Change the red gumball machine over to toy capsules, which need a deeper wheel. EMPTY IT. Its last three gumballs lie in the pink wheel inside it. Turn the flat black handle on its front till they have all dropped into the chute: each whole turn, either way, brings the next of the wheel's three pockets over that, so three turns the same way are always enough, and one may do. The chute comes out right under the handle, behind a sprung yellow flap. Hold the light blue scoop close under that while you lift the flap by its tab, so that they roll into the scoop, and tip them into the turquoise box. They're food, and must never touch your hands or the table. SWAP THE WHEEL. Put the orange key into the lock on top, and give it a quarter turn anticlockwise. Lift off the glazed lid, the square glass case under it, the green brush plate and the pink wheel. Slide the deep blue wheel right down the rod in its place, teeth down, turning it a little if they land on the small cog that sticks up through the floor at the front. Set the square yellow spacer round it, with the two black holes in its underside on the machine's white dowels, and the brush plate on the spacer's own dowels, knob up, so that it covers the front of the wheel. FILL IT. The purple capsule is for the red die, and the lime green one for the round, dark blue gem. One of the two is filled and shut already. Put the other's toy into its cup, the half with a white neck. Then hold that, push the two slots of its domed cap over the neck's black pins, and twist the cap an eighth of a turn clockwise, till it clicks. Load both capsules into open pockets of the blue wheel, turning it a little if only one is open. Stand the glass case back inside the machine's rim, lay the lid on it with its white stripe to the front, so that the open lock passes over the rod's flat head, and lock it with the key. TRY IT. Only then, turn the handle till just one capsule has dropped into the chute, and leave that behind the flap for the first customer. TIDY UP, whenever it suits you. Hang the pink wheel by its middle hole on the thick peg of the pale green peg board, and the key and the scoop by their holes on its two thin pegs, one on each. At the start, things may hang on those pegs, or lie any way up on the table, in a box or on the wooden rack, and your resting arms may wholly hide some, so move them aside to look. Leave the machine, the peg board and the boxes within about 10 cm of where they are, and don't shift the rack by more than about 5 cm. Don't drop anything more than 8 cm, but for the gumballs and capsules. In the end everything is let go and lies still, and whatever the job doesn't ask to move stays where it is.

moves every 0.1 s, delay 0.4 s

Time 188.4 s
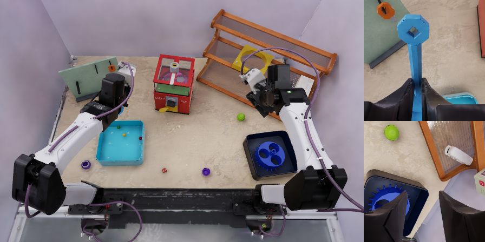C562 R582690371504582557573459554044 L442692387492547588595531492011

L472533525526485487490
L480552520513490492490
L485534521509494494490
L489511524510496495490
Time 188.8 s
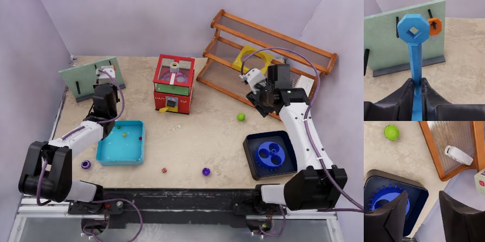C562 R582690371504582557573459554044 L425700397471518594595511528011

L492487524513497495490
L495479524513498495490
L499483518511499496490
L502487513510500496490
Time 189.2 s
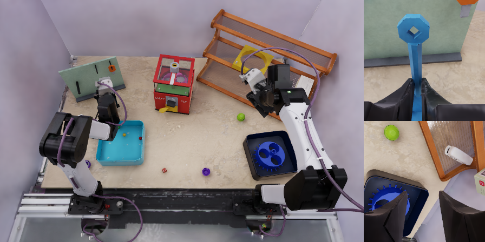C562 R582690371504582557573459554044 L419719401463519591593509536012

L503490511509500496490
L503491510508501496490
L503490510508501497490
L503490510508501497490
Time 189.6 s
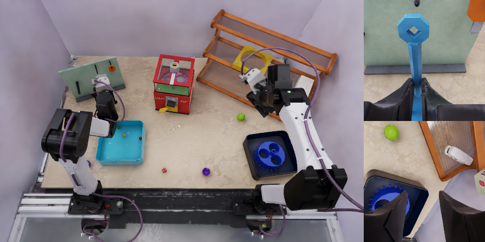C562 R582690371504582557573459554044 L417716404461515591592506539012

L503490509507500497490
L503490507506500498490
L502492504505500498490
L501495502
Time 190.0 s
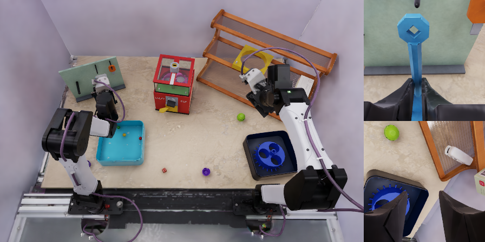C562 R582690371504582557573459554044 L417716405461514591592505539012

hold
L501502500
L501503499
L501503499
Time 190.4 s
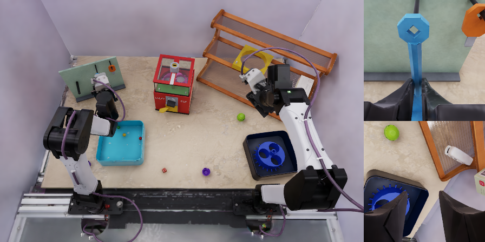C562 R582690371504582557573459554044 L417713407461509592592500539012

L500502499
L500502499
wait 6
L499501502
L498501504499499501490
L498501506499498501490
L496500508499497501490
L496500506499497501490
L497501503
L496501500
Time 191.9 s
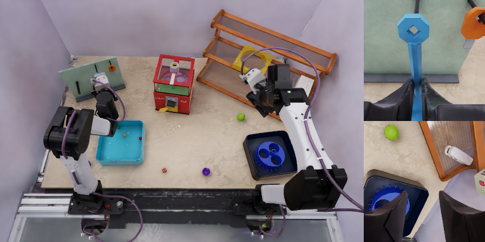C562 R582690371504582557573459554044 L417713408461509592592499539012

L497501500
L497500500
L497500500
L497500500
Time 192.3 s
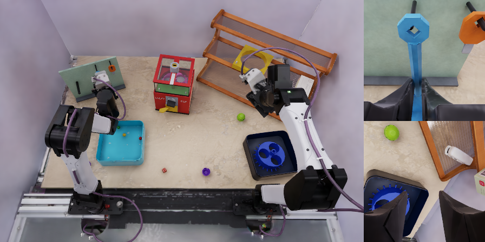C562 R582690371504582557573459554044 L417713409461509592592499539012

hold
hold
hold
hold
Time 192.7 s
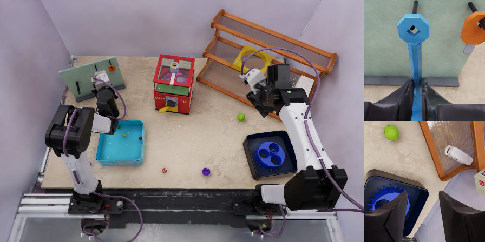C562 R582690371504582557573459554044 L417713409460509591592500540012

hold
hold
L499500503
L498500506
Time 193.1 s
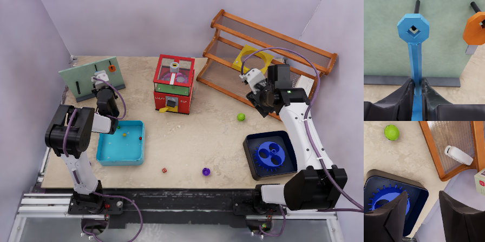C562 R582690371504582557573459554044 L417713409459509591591500541012

L497501506
L496501507
L495501507
L495501507
L495501507
L496501507
L497501507
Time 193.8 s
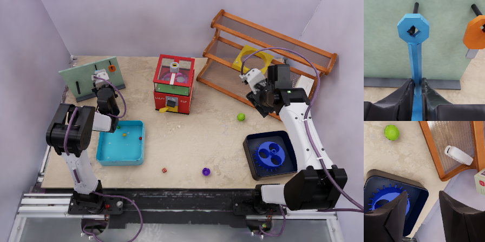C562 R582690371504582557573459554044 L416713411458509591591500542012

L497501507
L497502508
L497502507
L498501505
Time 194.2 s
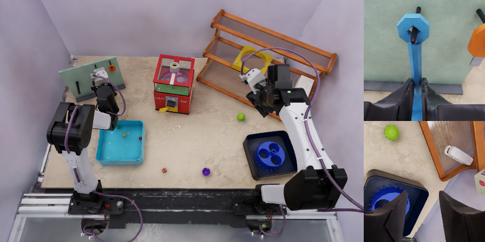C562 R582690371504582557573459554044 L415714413457509590590500543012

L499501502
hold
hold
L500500501500502500535
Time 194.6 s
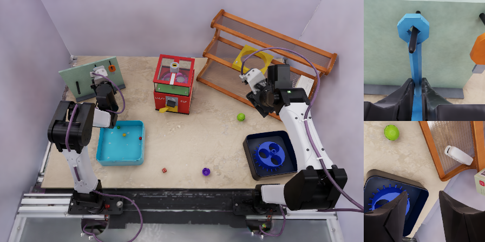C562 R582690371504582557573459554044 L414714415457509590590500543012

L499500501500501500535
L500500501500501500531
hold
hold
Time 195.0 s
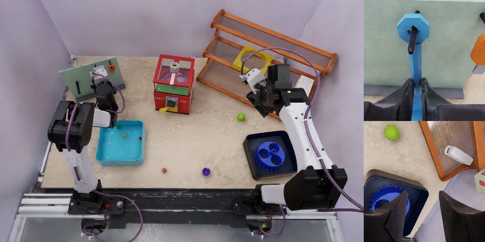C562 R582690371504582557573459554044 L414714415458509590591500542013

hold
hold
L501498491499498500500
L502495483499497500500
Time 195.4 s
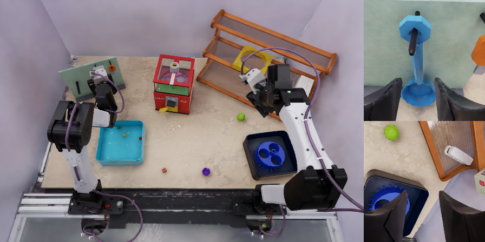C562 R582690371504582557573459554044 L414714416459509591591500541045

L511492470498496501500
L520488457497495501500
L542480471496499502500
L560474491495503503500
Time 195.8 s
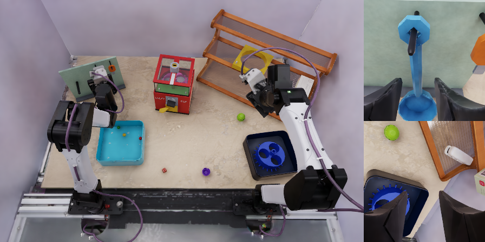C562 R582690371504582557573459554044 L414714415459510591591501541045

L549462503498503501500
L531451505500501500500
L510450499503498499500
L500454497505497499500
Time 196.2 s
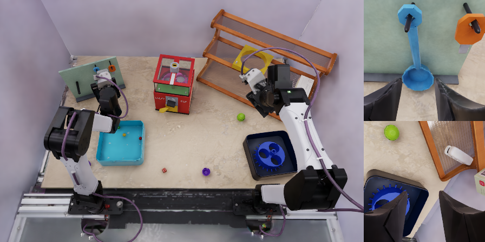C562 R582690371504582557573459554044 L421711408459511590591503541045

L500472495503497499500
L499489495
L499496494
L500494495
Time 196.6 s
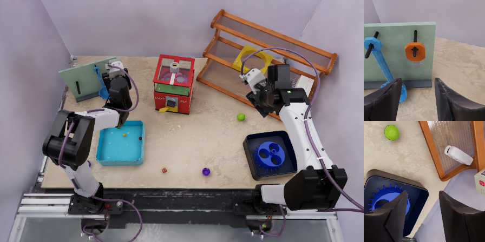C562 R582690371504582557573459554044 L433697411463509593593502537045

L501492496
L501491496
L500491496
L501491497
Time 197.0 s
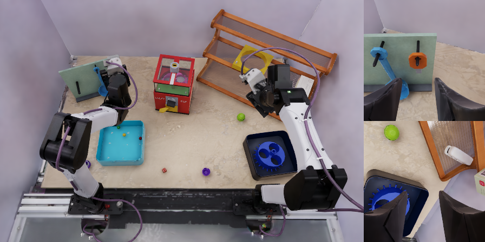C562 R582690371504582557573459554044 L433695411462509592593502538045

L502494498
L503498500
L502502500
L501502501
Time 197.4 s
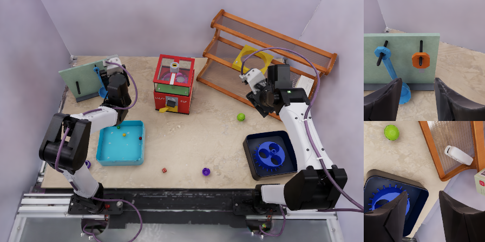C562 R582690371504582557573459554044 L432693410460509591592502540045

L500502501
L500502501
L500502501
L501502501
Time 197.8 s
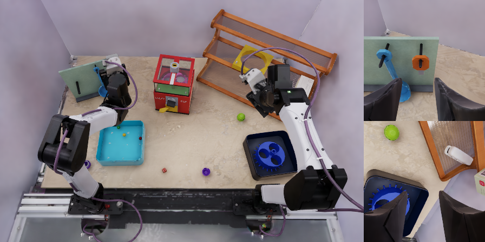C562 R582690371504582557573459554044 L432692410460508591592502540045

L501502501
L501502501
L500502501
L500502501
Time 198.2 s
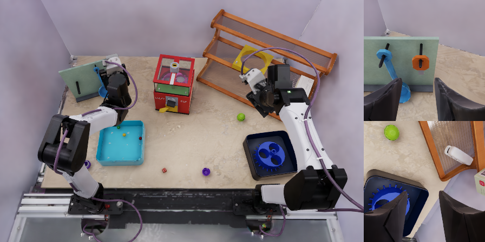C562 R582690371504582557573459554044 L432692410460508591592502540045

L500502500
hold
L500502500
L500502500
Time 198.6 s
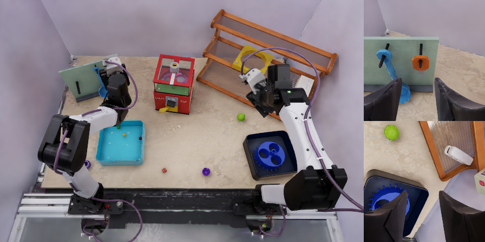C562 R582690371504582557573459554044 L432692410460508591592502540045

hold
hold
hold
hold
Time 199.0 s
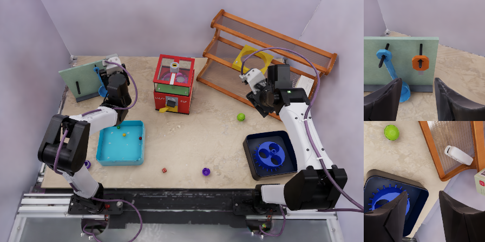C562 R582690371504582557573459554044 L432692410460508591592501540045

hold
L496506509500500500507
L494509516500501500507
L492510520500501500505
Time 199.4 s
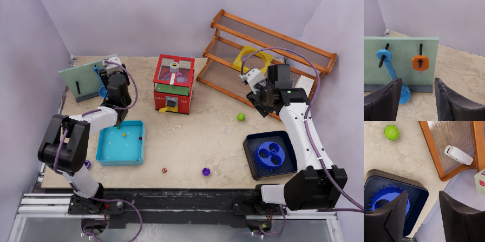C562 R582690371504582557573459554044 L432692410460508591592501540045

L491505519
L490498517503500499500
L492494515504500499500
L494495513504501499500
